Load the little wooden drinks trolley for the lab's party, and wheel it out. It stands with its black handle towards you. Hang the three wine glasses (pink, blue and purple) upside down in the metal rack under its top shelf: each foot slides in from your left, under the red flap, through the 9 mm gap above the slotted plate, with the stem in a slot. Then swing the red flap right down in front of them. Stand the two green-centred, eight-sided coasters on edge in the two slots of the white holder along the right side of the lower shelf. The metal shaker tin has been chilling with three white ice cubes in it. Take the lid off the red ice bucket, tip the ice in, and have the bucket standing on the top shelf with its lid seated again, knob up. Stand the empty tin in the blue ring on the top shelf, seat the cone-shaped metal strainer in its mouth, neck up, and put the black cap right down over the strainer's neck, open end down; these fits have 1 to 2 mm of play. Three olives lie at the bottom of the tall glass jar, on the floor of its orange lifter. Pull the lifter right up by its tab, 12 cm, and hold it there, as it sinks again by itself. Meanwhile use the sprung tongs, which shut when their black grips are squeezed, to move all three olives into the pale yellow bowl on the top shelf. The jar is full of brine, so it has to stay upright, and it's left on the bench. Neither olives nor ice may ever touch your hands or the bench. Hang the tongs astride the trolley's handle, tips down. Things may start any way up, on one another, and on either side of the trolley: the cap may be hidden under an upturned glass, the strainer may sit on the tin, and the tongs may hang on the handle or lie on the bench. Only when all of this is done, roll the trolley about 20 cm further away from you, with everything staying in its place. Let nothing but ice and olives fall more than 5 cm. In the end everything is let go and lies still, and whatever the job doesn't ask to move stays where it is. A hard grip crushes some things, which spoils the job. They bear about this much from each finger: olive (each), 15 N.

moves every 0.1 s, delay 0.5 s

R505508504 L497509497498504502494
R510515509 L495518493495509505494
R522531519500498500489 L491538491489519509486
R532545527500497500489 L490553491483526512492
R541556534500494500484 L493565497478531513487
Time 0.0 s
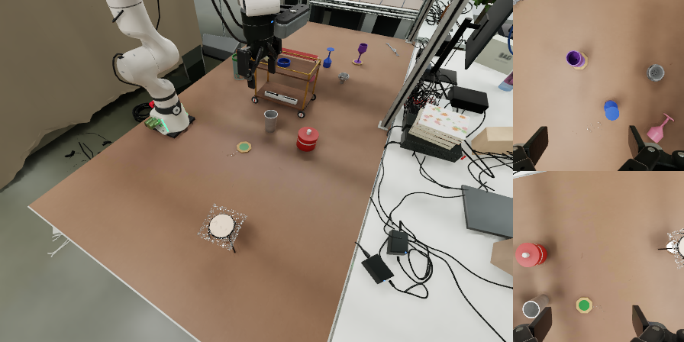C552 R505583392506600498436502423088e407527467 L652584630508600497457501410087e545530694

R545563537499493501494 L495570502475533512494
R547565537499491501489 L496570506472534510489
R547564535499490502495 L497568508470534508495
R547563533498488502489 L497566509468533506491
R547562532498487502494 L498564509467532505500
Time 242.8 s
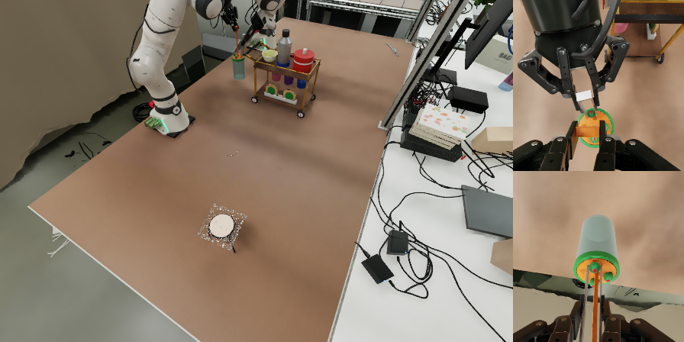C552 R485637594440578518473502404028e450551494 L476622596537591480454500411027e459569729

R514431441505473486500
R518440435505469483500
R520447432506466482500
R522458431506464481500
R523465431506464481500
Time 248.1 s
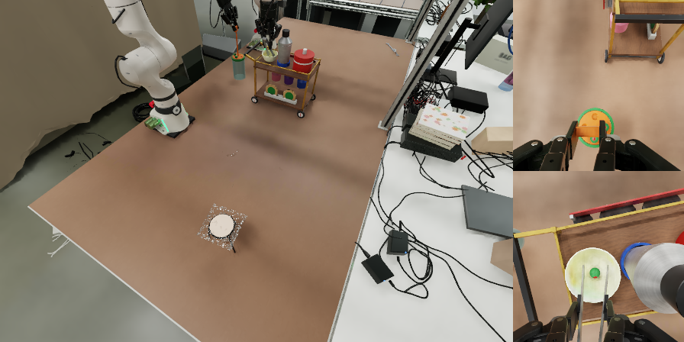C552 R516617533499600501577501436035e407526489 L476622597537591481454500411027e459569730

R498500498
R498500498
R498500498
R498500498
R498500499
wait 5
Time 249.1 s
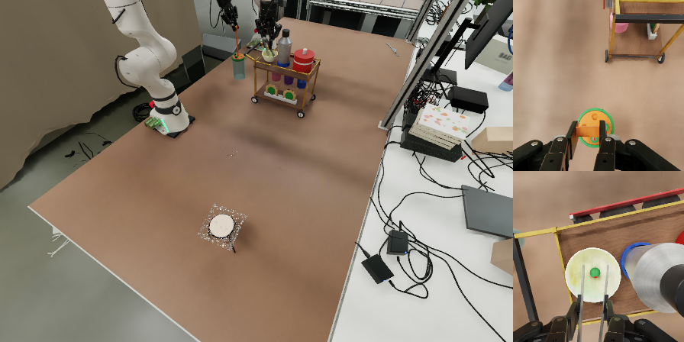C552 R516617533499600501577502436035e406526489 L476622597538591481454500411027e459569730

R500490499
R500480499
R496472498
R492467498
R474464496
R458461494
R440457492
R428455490499498497500
R419458492499497496500
R416461494499497495500
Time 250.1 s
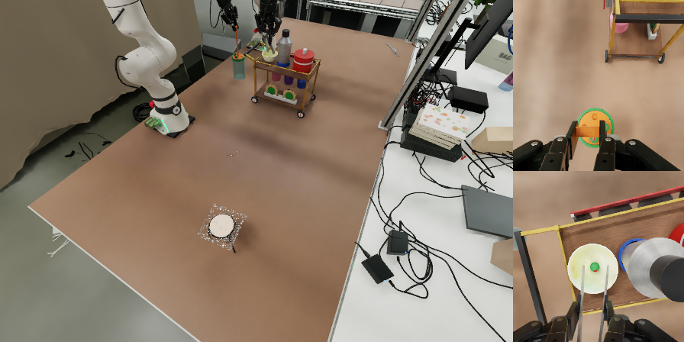C552 R514610532498600500576502435035e401526491 L476622597538591481454500411027e459569730

R415467498498489492500
R416472502496482489500
R417478508494474487500
R418482512492470485500
R425489516490467485500
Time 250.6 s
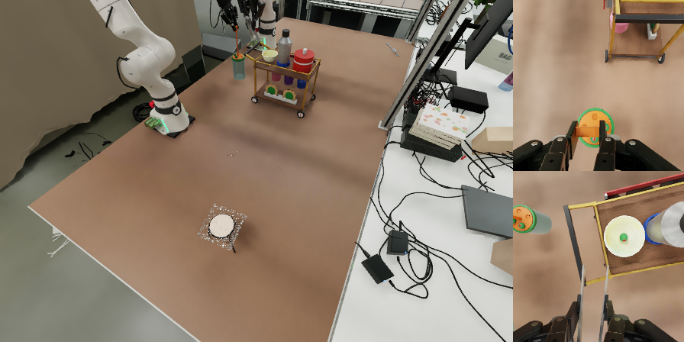C552 R490592531496600500577503436035e377529498 L476622597538591481454500411027e459569730

R432494517488465485500
R444501518485465486500e448542477
R453505520484465487500e460536479
R463511525481466488500
R471515528479467489500
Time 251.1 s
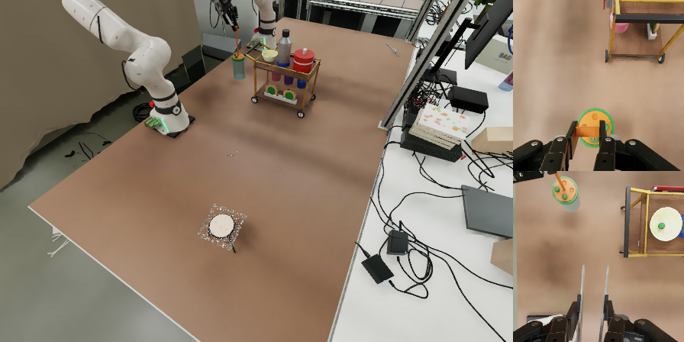C552 R461580537508599494590490458035e349539496 L476622597538591481454500411027e459569730

R480520533478468490500
R487523537478468491500
R496527544478469491500
R501529548478469492500
R508536555477470494500
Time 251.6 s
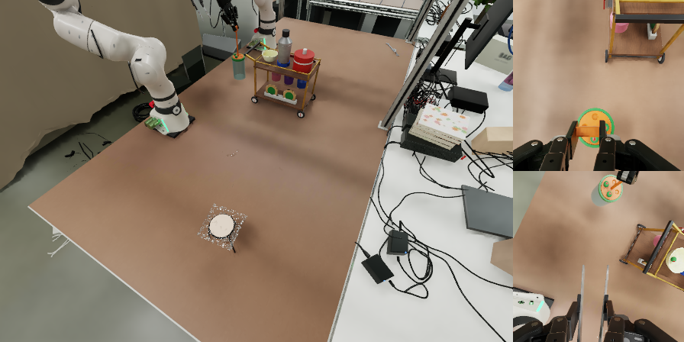C552 R436579548530594484595471508035e331553486 L476622597538591481454500411027e459569730

R514542560476471495500
R523549566476473497500
R530554570476475499500e537472556
R538558570477478501500e543474566
R542560571479480502500
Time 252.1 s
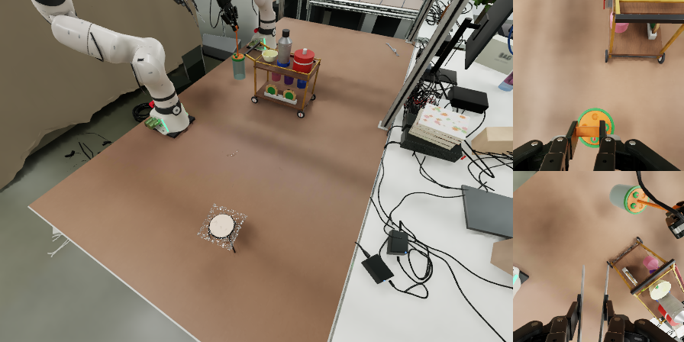C552 R429588560547584474583468546035e328556485 L476622597538591481454500411027e459569730

R545561569483483504500
R546561567485485504500
R544556560488488504500
R541551555490490504500
R535540543493492503500
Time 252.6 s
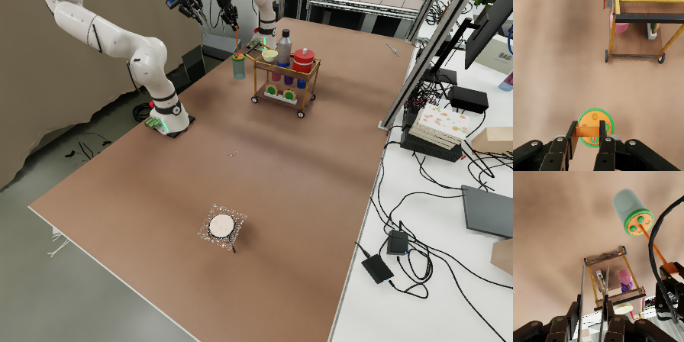C552 R437608582564569465560484578035e334554501 L476622597538591481454500411027e459569730

R531531533495493502500
R526521520496494501500
R522516511498495501500
R520513506499496501500
R519513504499497501500
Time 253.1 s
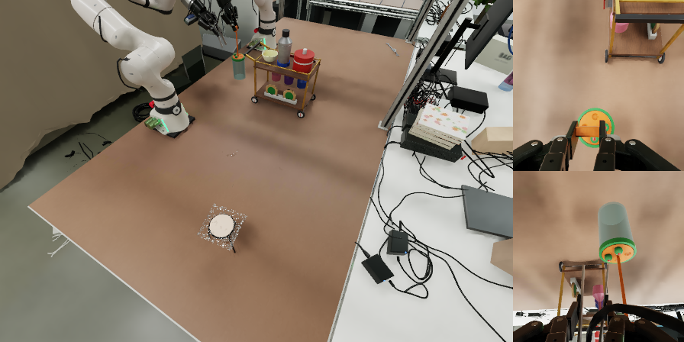C552 R452629600566565462551499586035e345557523 L476622597538591481454500411027e459569730

R516512503499497501500
R513512504499497501500e508499506
R510510504500497501500
R508510505500497501500
R507510505500497502500
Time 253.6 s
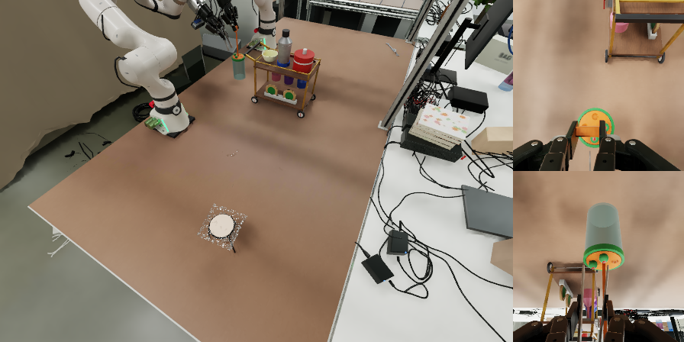C552 R458633602567564462549501587035e349559530 L476622597538591481454500411027e459569730

R507510505500497502500
R507508503
R505505502
R502502501
hold
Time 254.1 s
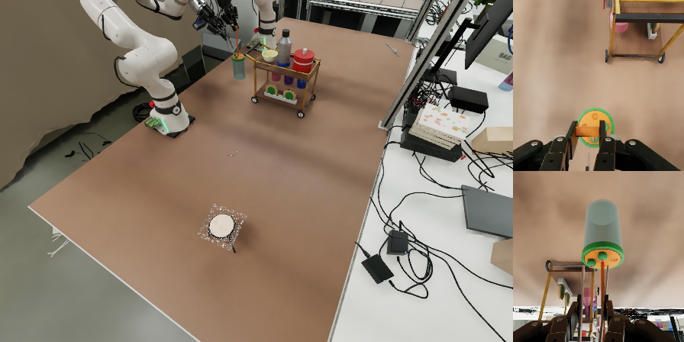C552 R460634602568563462548501588035e350560531 L476622597537591481454500411027e459569730

R497500500
R496500500
R497500500
R498499500
R498499499
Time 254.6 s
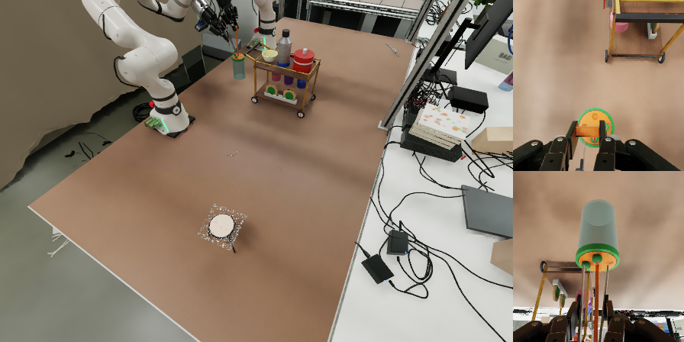C552 R462636603568563463546502589035e352560532 L476622597537591481454500411027e459569730

hold
hold
hold
hold
hold
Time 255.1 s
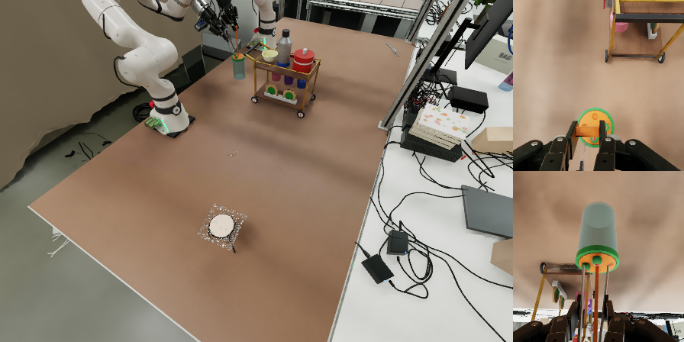C552 R462636604567564463546502589035e352559531 L476622597537591481454500411027e459569730

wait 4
R503503499
R505506499
R506509499
R506511500
R506512502
R507513503
R508512504
R508511504
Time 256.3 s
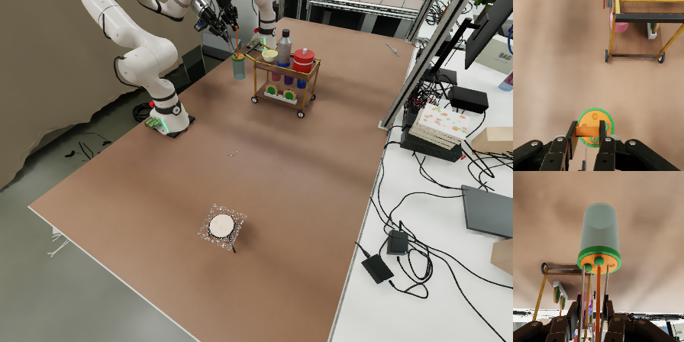C552 R462636602567564463546503589035e352559531 L476622597537591481454500411027e459569730

R508509504
R507507505502501498500
R506506505502501498500
R505505506502500498500
R505505506502500498500
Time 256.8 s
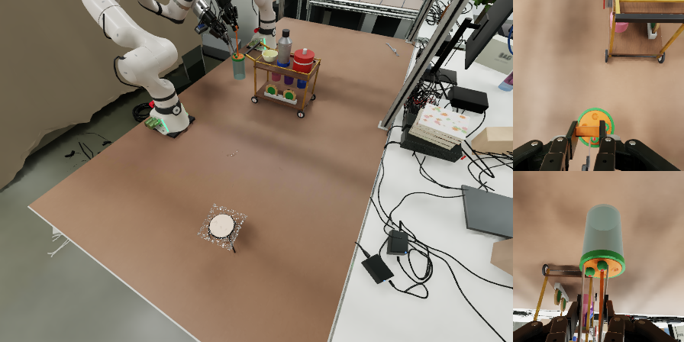C552 R462639601566565462546504589035e352559532 L476622597537591481454500411027e459569730

R505505506502500498500
R505504504502501498492
R504503503501501498492
R503502502501501499494
R500501502
R499501503
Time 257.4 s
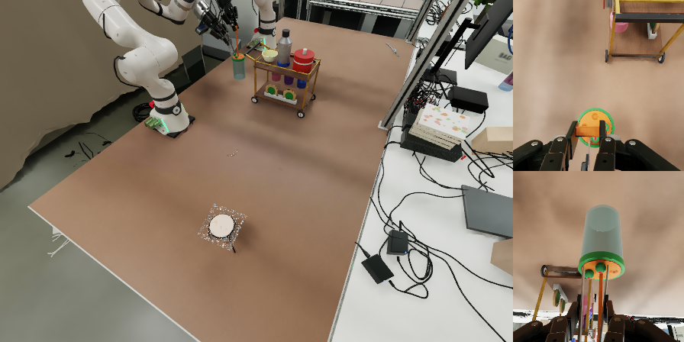C552 R463640602567565463546504589035e352559532 L476622597537591481454500411027e459569730

R499500503
R499500502
hold
hold
hold
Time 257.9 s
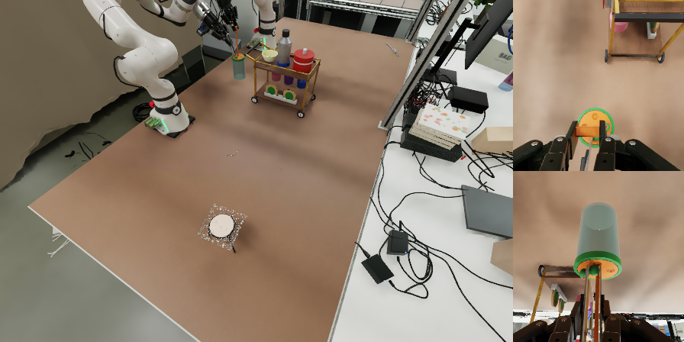C552 R464641602568563463547502589028e352561533 L476622597538591481454500411027e459569730

hold
hold
hold
hold
R498492501
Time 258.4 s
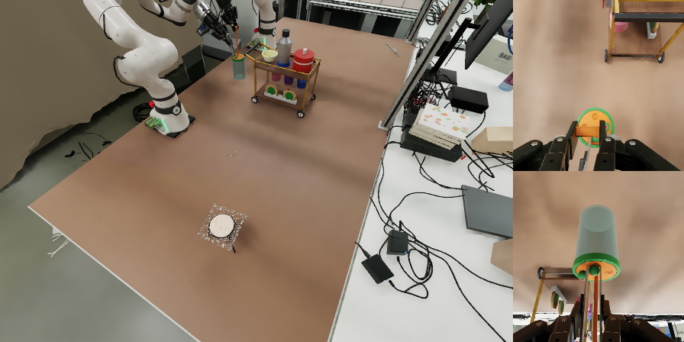C552 R464641603567564463547501588028e352561533 L476622596538591481454500411027e459569730

R495485502
R489480498
R484476493
R470479477
R459483465
R450483448
R445483435
R449479426
R455477422501502504500
R468473421504505506500e499461414
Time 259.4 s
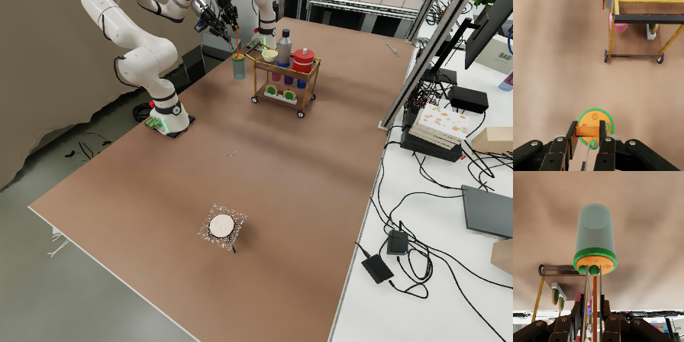C552 R459635603569563464546500589028e348559527 L476622596537591480454500411027e459569730

R478471422506508508500e504466417
R490469425508510510500
R499469429509512511500
R511467434510514512500
R519464438510515512500
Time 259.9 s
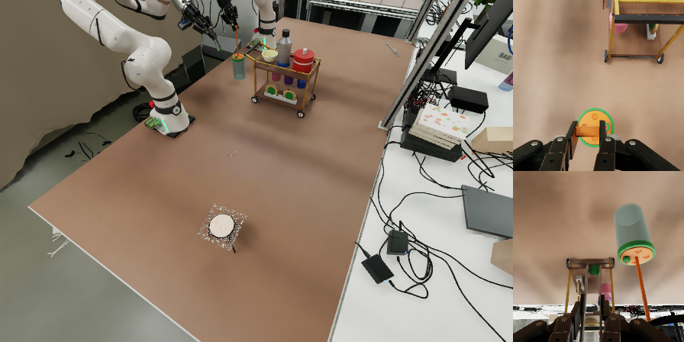C552 R442625585569563465546499589028e338553508 L476622596537591480454500411027e459569730

R530461443510515513500
R537460447511516513500
R545462453511516514500
R552464459510517514500e533475513
R560468467509517515500e549467522
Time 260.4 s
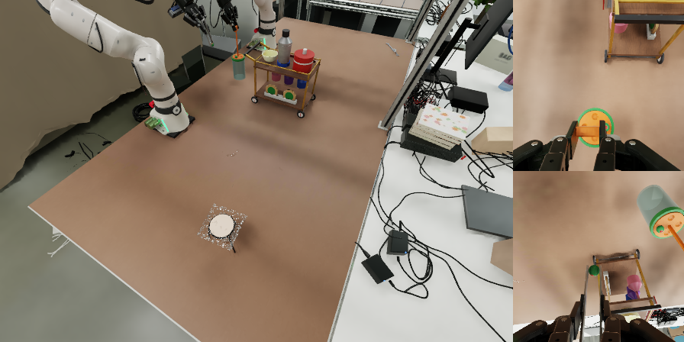C552 R441607560556575466560491579028e337546484 L476622596537591480454500411027e459569730

R567474475508517516500
R574483483507516517500
R580489487506516518500
R581499492505514517500
R581506495504513516500
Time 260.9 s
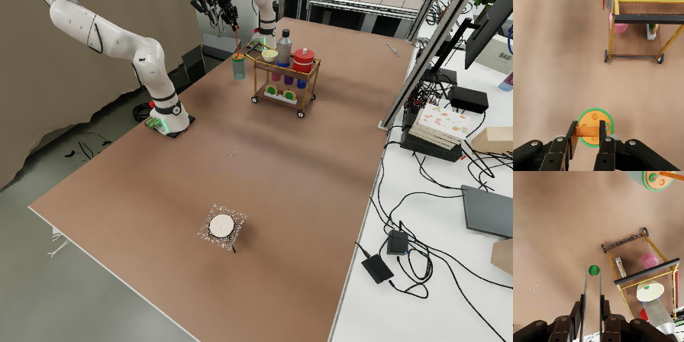C552 R459589543541586470577485562028e344541483 L476622596537591480454500411027e459569730

R576516499503512515500
R571524502502511513500
R563533505501508511500
R557540506500506509500
R547547507499504507500
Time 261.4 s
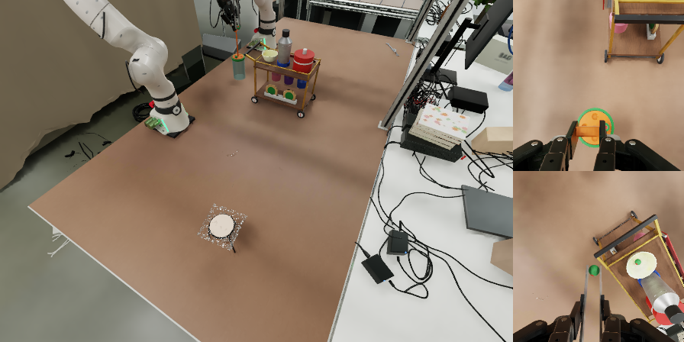C552 R487581536523594475589490544028e368530491 L476622596537591480454500411027e459569730

R541551507499502504500
R531545508
R521538507
R511526506
R505517505
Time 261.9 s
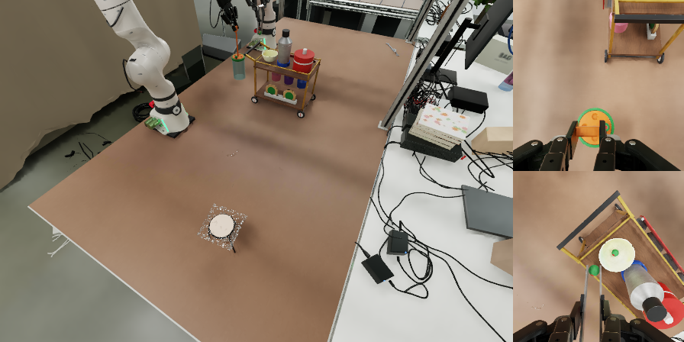C552 R511590534511597477594498535028e397526491 L476622596537591481454500411027e459569730

R502512504
R501510503
R501511503
R501511503
R501509502
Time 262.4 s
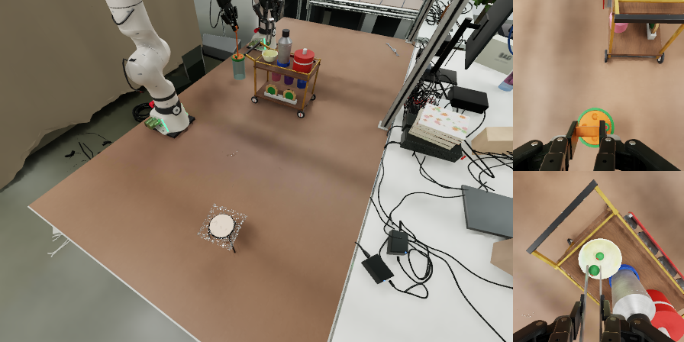C552 R519601535509597478594499533028e409527489 L476622596537591481454500411027e459569730

R500506501
R500503501
hold
hold
R499498499
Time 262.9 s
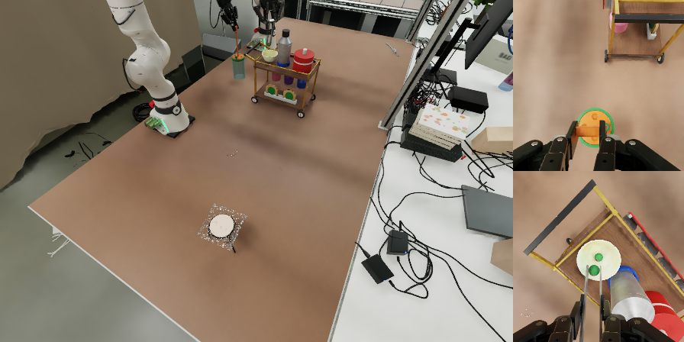C552 R520602535509597476594499534028e410527489 L476622596537591481454500411027e459569730

R500498499
R500498498
R500498498
R500498498
R499498499
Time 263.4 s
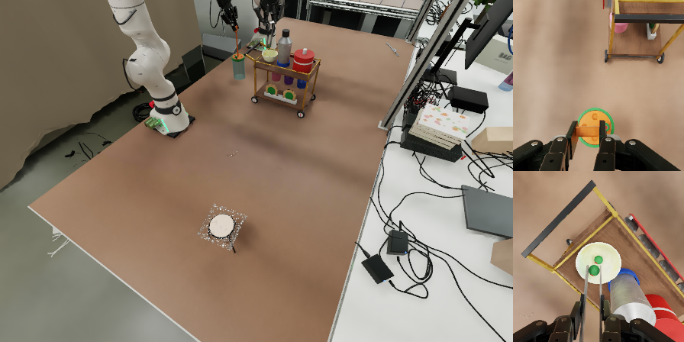C552 R520604536509597476594500534028e411527489 L476622596537591481454500411027e459569730

hold
hold
hold
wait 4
R499501499
R499506499
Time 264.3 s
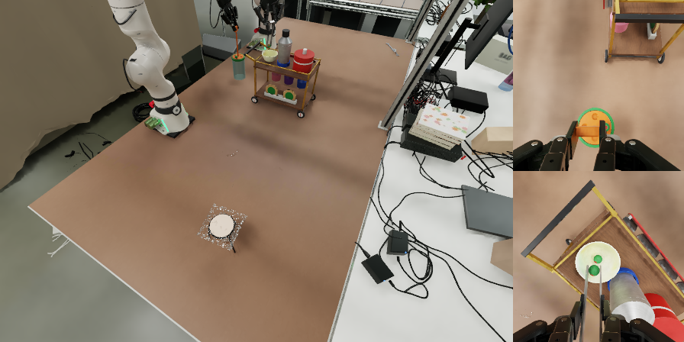C552 R520603536509597476594499534028e411527489 L476622597537591481454500411027e459569730

R499511499
R499517499
R500521500
R501523501
R502523501
R502522501
R503521501
R503516502
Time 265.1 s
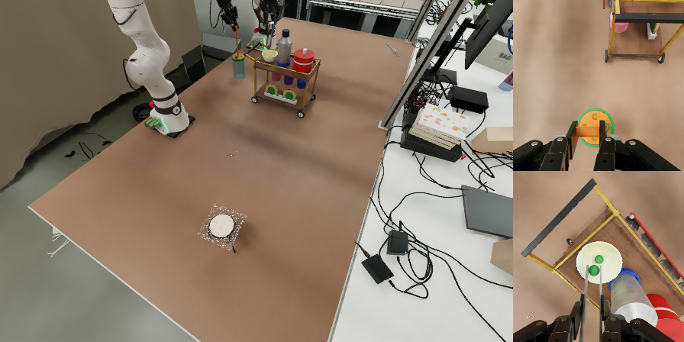C552 R519605535509597476594500534028e411527489 L476622597537591481454500411027e459569730

R504511502
R504508503500500500506
R504506503500500500506
R504506503500500500505
R504506503
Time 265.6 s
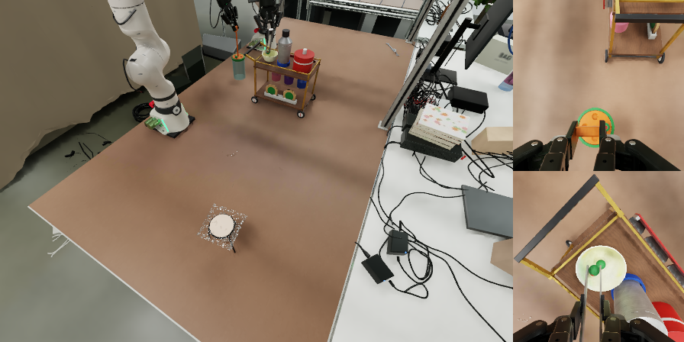C552 R519611535509597476594500534028e411527489 L476622597537591481454500411027e459569730

R504505503
R503504503
R502502502
R501499502
R501497501
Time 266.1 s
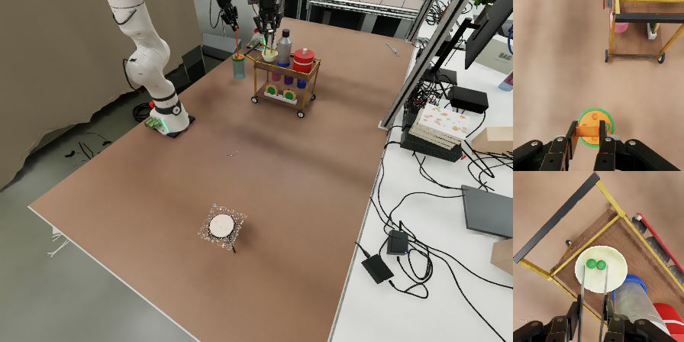C552 R519612535509596475594500535034e411527489 L476622597537591481454500411027e459569730

R501497501
R501497501
hold
hold
hold
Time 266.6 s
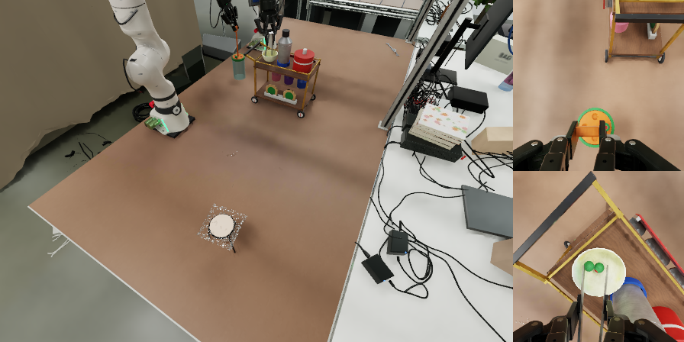C552 R520614535509597475594500534034e413528489 L476622597537591481454500411027e459569730

hold
hold
hold
hold
hold
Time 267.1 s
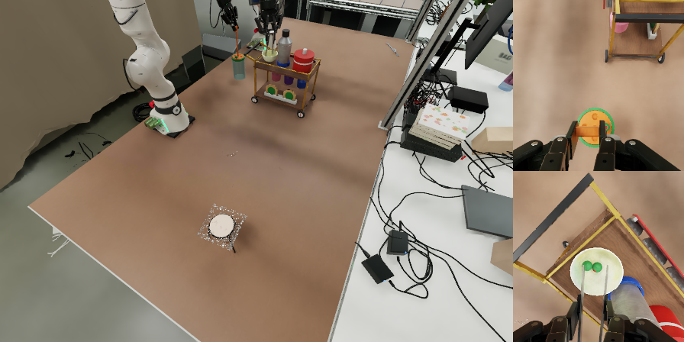C552 R520613536509597476594500535034e413528489 L476622597537591481454500411027e459569730

hold
R498500499
R498500499
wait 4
R500490499
R500481499
R499468501502504499500
R498459502503506498500
R493457506507515496500
R488457509511523495500
R483463511515531495500
R481467512516536495500
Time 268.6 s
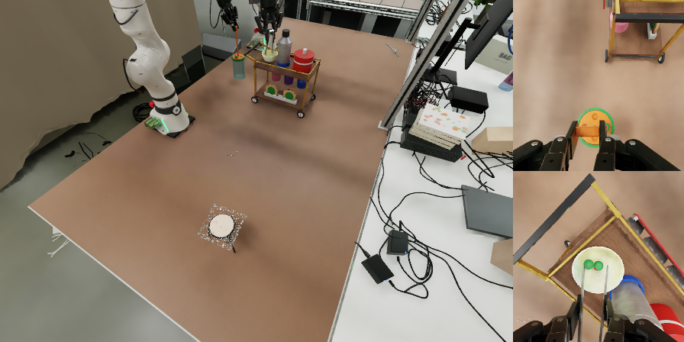C552 R520611535509596475594500534034e412528489 L476622597537591481454500411027e459569730

R479475512517539496500
R478480512517540496500
R477486513517541497500
R477492512517541498500
R477498512517542499500
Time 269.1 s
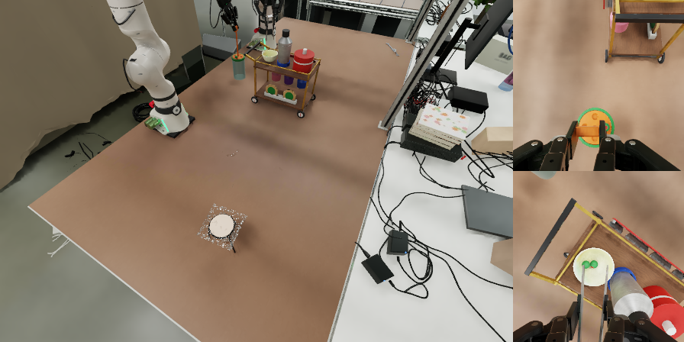C552 R518596540509598484600492505034e408527490 L476622597537591481454500411027e459569730

R479501511517542499500
R479505511517543500500
R479507510517543501500
R479509510517543502500
R480511509516543503500
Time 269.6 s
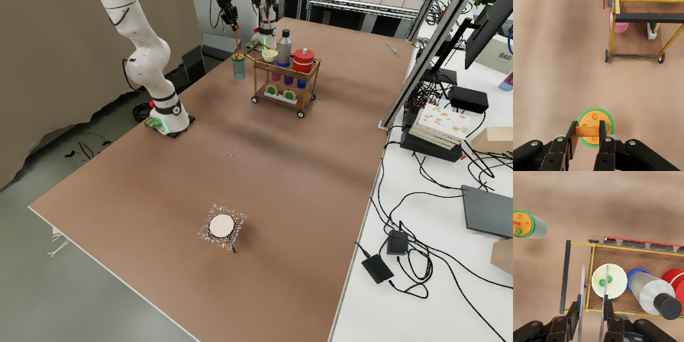C552 R511589547506600501589495454034e400526490 L476622597537591481454500411027e459569730

R480513508516543504500
R480514508516543506500
R481516507516543507500
R481517507516543508500
R482519506515543510500
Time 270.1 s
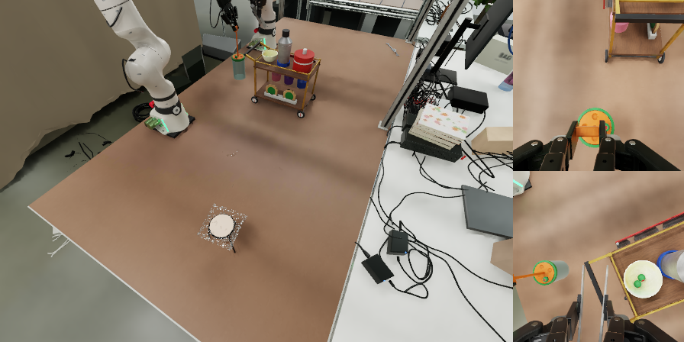C552 R502591555504598518554513417034e391525491 L476622597537591481454500411027e459569730

R482521506515542511500
R482523507515542513500
R482524507515542514500
R483526507514541515500
R483526507514541516500
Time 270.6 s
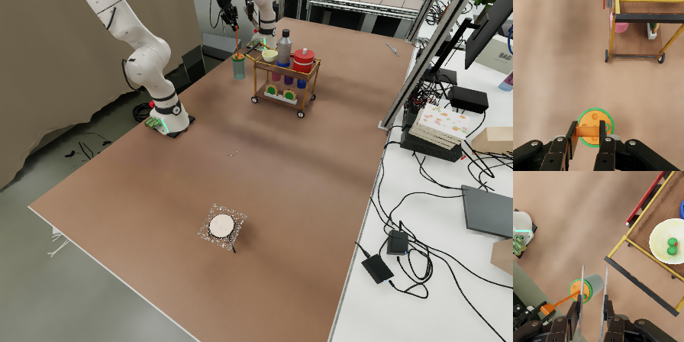C552 R494596563503594535504535406034e382526493 L476622597537591481454500411027e459569730

R483528506514540518500
R484529505513540519500
R485531504513539520500
R486533503513538521500
R486535502513537523500
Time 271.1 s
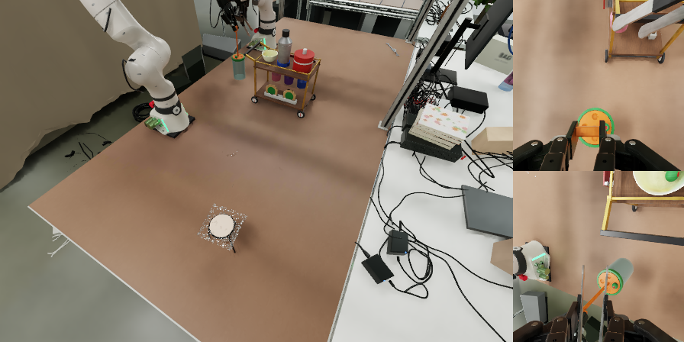C552 R486604570501586551452545425034e374528494 L476622597537591481454500411027e459569730

R487537501512537524500
R489539499512536526500
R490541499511534526500
R494542497509529523500
R497543495507524519500
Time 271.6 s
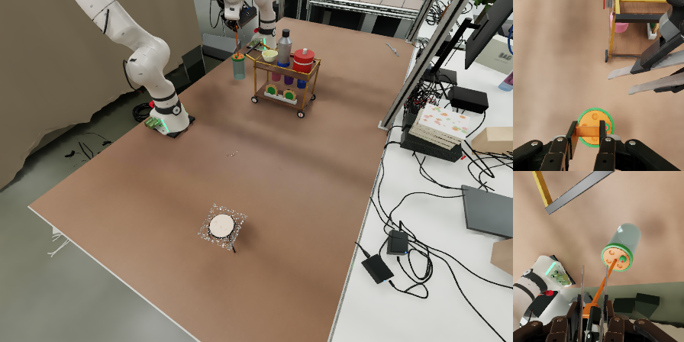C552 R477615578501576565414534461034e370529495 L476622597537591481454500411027e459569730

R502536495504517512500
R506530497501512506500
R509522499499509502500
R510518501499507499500
R511512499499506498500
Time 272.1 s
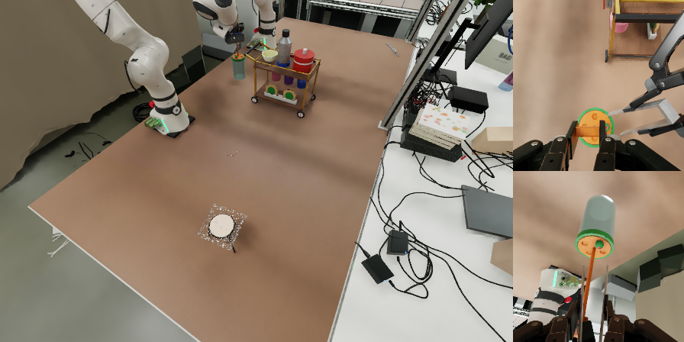C552 R470627582501565576400506496034e372529494 L476622597537591481454500411027e459569730

R511509496499505498500
R512507493499505497500
R513506491499505497500
R512506490499505497500
R512507490499505497500
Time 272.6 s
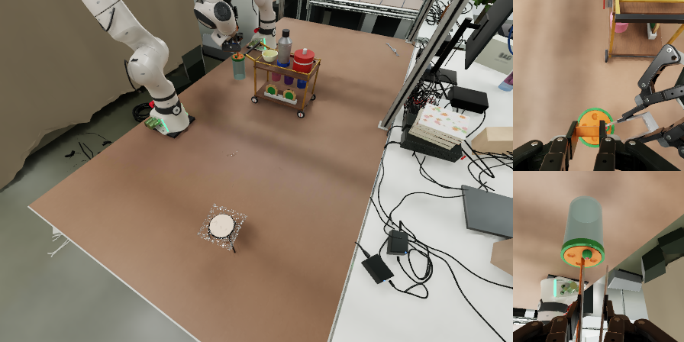C552 R468634585501564577400499502034e377527494 L476622597537591481454500411027e459569730

R509506491499503497500
R505506492499502498500
R502504494
R500502496
R499500497
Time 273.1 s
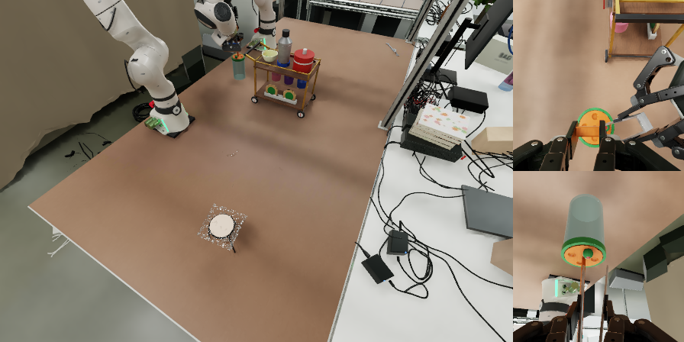C552 R470634585503564577400499505034e379527494 L476622597537591481454500411027e459569730

hold
hold
hold
hold
hold
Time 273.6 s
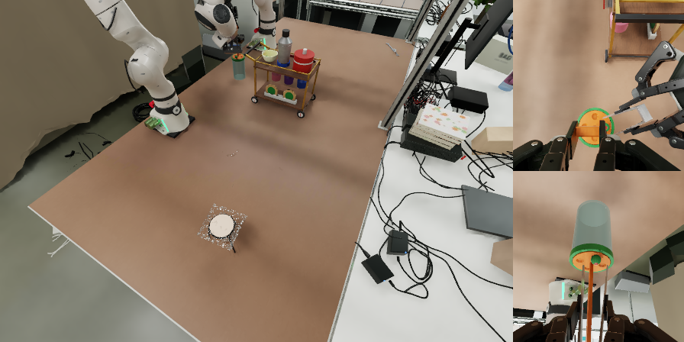C552 R472636583506564576400501507034e380527494 L476622597537591481454500411027e459569730

R499503501
R498507502
R498510503
R499512504
R500513506
R500514507
R501513507
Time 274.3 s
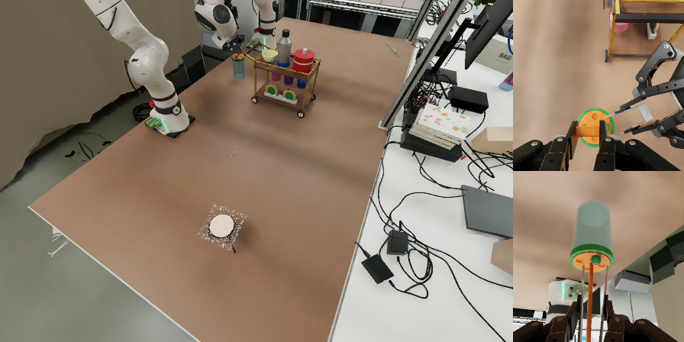C552 R471636583506564577400501507034e380527494 L476622597537591481454500411027e459569730

R502512507
R503508507
R503505507
R503503507
R504501507
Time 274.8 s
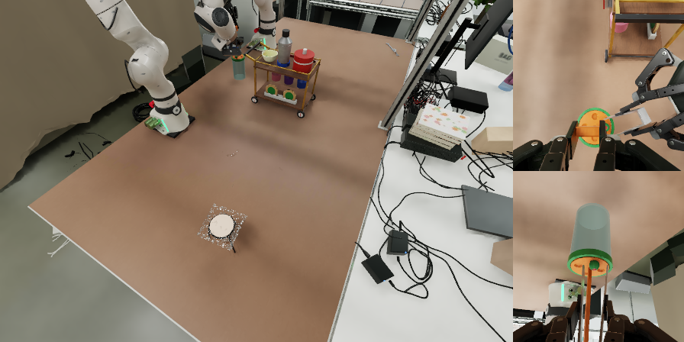C552 R471639583506564576400502507034e381527494 L476622597537591481454500411027e459569730

R504501507
R504501507
R504501507500500500492
R503501505500500500492
R503501502500500500495
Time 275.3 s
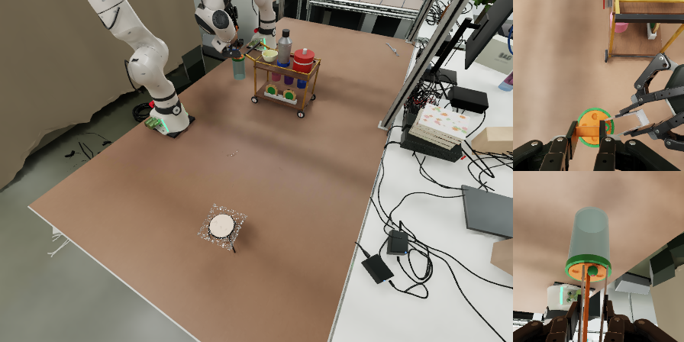C552 R470641583506564576400501507034e384526494 L476622597537591481454500411027e459569730

R502500500
hold
hold
hold
hold
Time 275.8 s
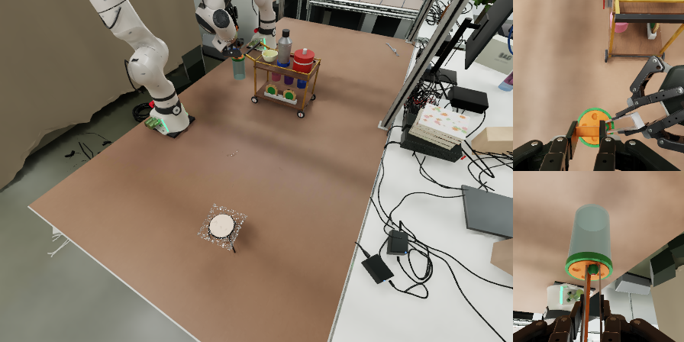C552 R471641585506564576400502507028e385526495 L476622597537591481454500411027e459569730

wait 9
R500493497
R500486494
R500478491
R497472490
R498462487
R499454483500500503500
R505441475500501503500
R511432469500501503500
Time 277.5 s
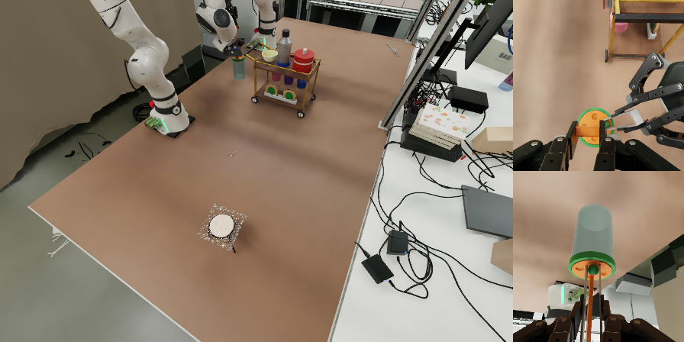C552 R473639584507565576400503506028e384526494 L476622597537591481454500411027e459569730

R519428463500501503500
R523429459500501503500
R530438454500507504500
R535447451500512506500
R540461448499519507500
